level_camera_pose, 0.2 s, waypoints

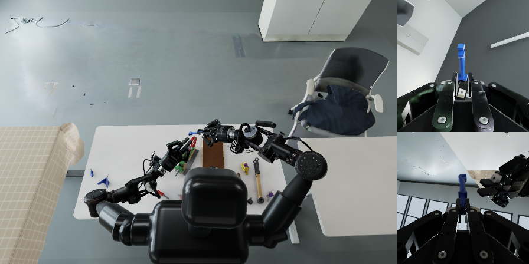R 25 868 561, -76 52 40, -35 19 -92, 8. L -32 919 542, 67 -36 65, -65 -71 27, 19. Camera 1267, 1 84 54, 100 -2 0
R506717390424552540465519408008 L492730385567464565435429527019

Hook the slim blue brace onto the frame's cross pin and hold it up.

R506717390427550546474541413000 L492730385566464565435429527019
